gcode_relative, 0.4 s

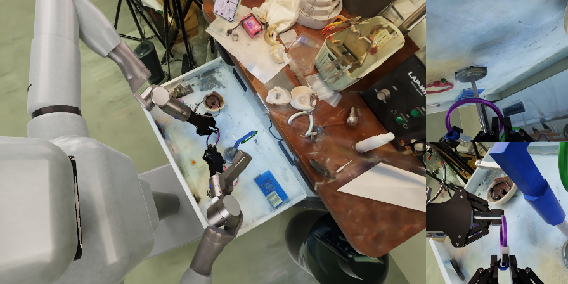R 303 117 119, 16 86 -49, 62 -47 -63, 14. L 340 179 117, 62 -45 -64, 72 66 24, 6. Camera 244 -56 924, 8 23 -97, 94 -34 0

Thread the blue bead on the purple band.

T1 G91 G1 X0.1 Y0.5 Z-1.0 A0.0 B0.0 C0.0 S0.0
T2 G91 G1 X0.0 Y0.0 Z0.0 A0.0 B0.0 C0.0 S0.0
